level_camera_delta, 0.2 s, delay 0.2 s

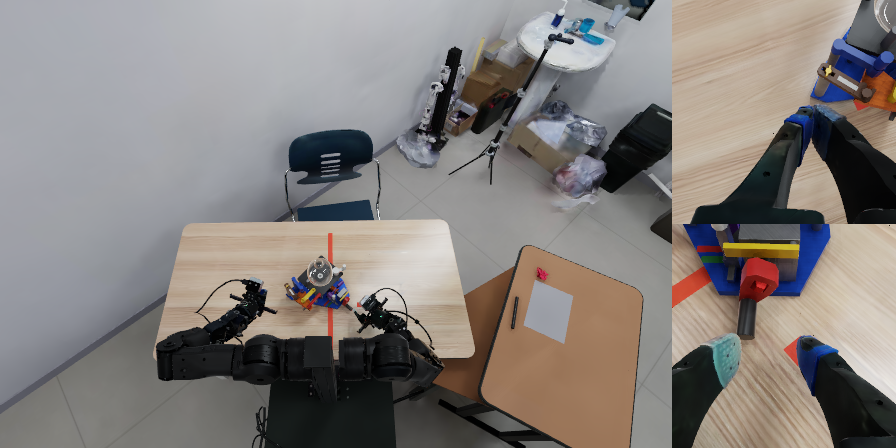R 75 1317 442, -62 56 55, 66 0 75, 35. L -254 1151 440, 26 64 73, 94 0 -34, 0. Camera 1359, -1 85 53, 100 1 0

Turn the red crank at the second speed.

R488498492499500501501 L500500500500500500500
